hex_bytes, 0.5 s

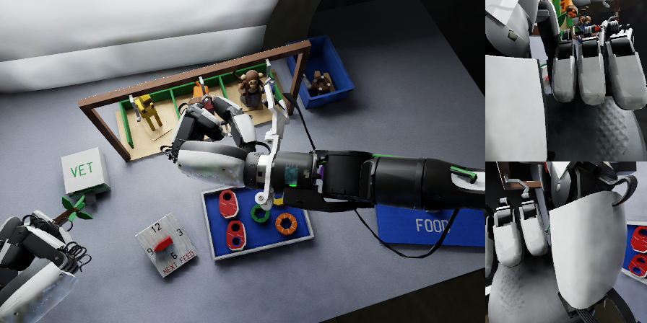R -54 462 277, -23 43 87, 97 0 26, 12, tips 23 92 78, 27 57 84, 23 74 8, 41 72 -2, 58 70 -13. L -310 486 103, -35 57 74, 92 5 40, 11, tips 35 -90 67, 36 -56 74, 15 -76 6, 30 -74 -6, 46 -72 -18. Camera 636, 0 93 37, 100 0 0

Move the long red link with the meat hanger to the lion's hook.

7CF809897800800800FFF800800800800800800800800800800800800800800800800800800800800800FFF800800800800800800800800800800800800800800800
